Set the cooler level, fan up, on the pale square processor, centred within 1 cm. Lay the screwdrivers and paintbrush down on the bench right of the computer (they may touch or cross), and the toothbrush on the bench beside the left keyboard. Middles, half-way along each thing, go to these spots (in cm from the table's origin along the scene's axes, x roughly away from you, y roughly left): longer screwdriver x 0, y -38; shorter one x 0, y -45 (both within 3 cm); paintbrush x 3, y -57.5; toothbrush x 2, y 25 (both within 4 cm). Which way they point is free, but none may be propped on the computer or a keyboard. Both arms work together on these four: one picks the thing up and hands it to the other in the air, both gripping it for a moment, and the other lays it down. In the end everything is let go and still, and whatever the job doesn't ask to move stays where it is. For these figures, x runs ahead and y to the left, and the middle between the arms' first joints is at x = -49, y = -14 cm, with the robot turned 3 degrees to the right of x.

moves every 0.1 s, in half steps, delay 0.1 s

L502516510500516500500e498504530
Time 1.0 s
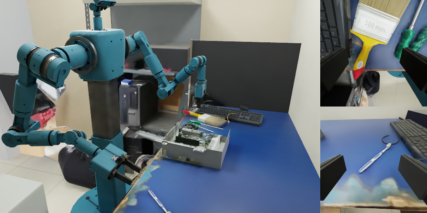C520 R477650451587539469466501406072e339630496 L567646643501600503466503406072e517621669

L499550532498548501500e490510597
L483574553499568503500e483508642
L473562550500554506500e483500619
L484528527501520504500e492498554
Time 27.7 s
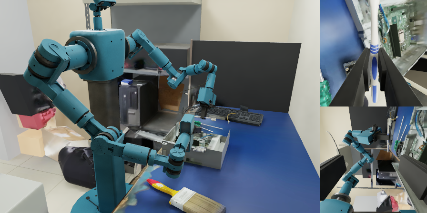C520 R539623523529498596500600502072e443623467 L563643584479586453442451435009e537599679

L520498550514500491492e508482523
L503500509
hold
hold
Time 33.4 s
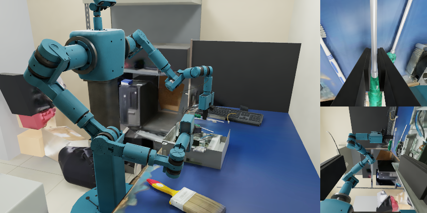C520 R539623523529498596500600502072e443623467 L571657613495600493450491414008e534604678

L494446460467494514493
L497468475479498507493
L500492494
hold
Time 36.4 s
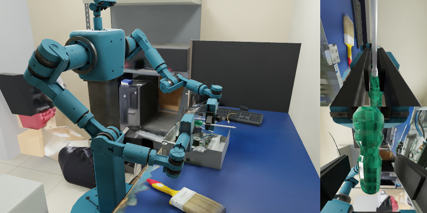C520 R539623523529498596500600502060e443623467 L556622513470504405500400496008e526602637

R500500500500500500460
R500500500500500500472
R500500500500500500476
R500500500500500500476
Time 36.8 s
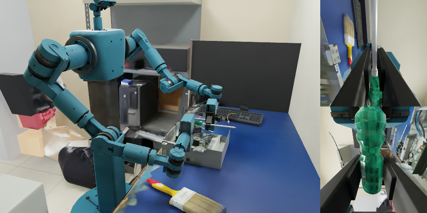C520 R539623523529498596500600502025e443623467 L556623513470504405499400496008e526602637

R500500500500500500476
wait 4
L500500500500500500533
L500500500500500500533
L501500502500500500525
L500500500500500500509
hold
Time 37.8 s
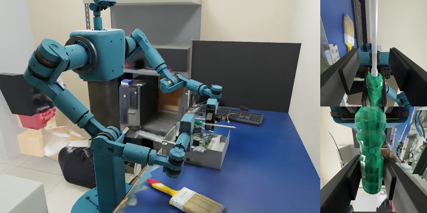C520 R539623523529498596500600502025e443623467 L556623513470504405500400496040e526602637

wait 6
R496502495492498501490e498496488
R483506483472492504490e500484460
R465518462448486508490e501468425
R449536440429484511490e499452403
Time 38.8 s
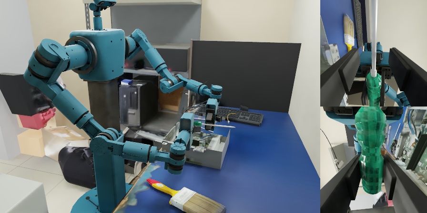C520 R536625521525513596497599487025e443620461 L556623513470504405500400496040e526602638

R439554420418488515490e493440392
R433566403415496518490e487436394
R434566394423502517490e481438407
R445554405441504513490e482448428
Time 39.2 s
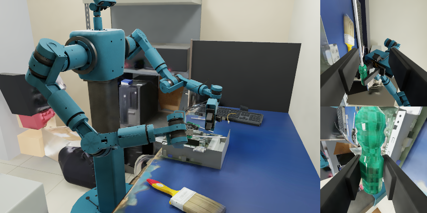C520 R523636504514567573488575434025e442609441 L556623513470504405500400496040e526602638

R465532438465502508490e489466457
R486512473486500503490e496486484
R498502494
hold
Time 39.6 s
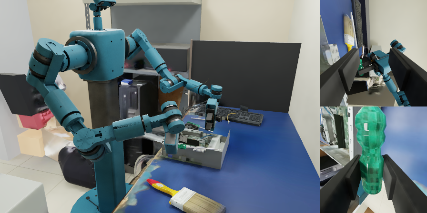C520 R516642494511582557484558420025e440602433 L556623513470504405500400496040e526602638

hold
hold
hold
R489520504489498504490e506498504
R459566510464494513490e520494514
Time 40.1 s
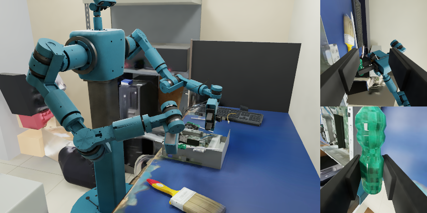C520 R516643494510583555484556419025e441602433 L556623513470504405500400496040e526602638

R434602507438490518490e533492526
R431604493426488512490e543490536
R450578484432490501490e538490535
R472542487456492497490e525494523
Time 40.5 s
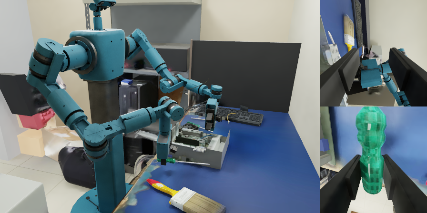C520 R505661493499598519484519403025e446601437 L556623513470504405500400496040e526602638

R490514495483496500490e512496510
hold
hold
hold
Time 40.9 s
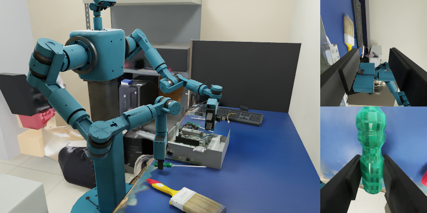C520 R501666491500600500487500401025e449600440 L556623513470504405500400496040e526602638

hold
R500512500
R501524502
R501528502
R500524500
R500512500499500498517e489518506
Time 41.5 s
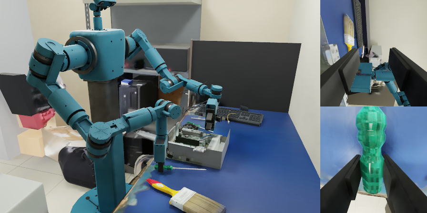C520 R502670491500600500487500401025e448601441 L556623513470504405500400496040e526602638

R500504500499500498517e491514505
R499502503502498499514
hold
hold
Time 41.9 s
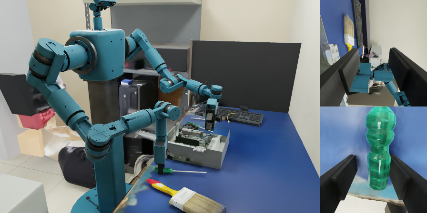C520 R502671491501600499487499401041e447603442 L556623513470504405500400496040e526602638

hold
R500454500
R500410500
R504396501516502496531
